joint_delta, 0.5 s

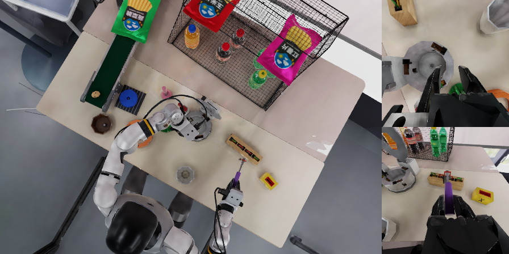R joints 21 -47 -32 -47 68 53 -11, 252 -241 124, 85 7 -52, 8 -100 0, 16. L joints -82 27 -69 47 -18 6 -79, 337 12 74, -16 -44 -88, -94 35 0, 33. Camera 263 -42 1268, 8 4 -100, 47 -88 0

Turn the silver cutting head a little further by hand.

R520564443607456463444484 L500500500500500500500501
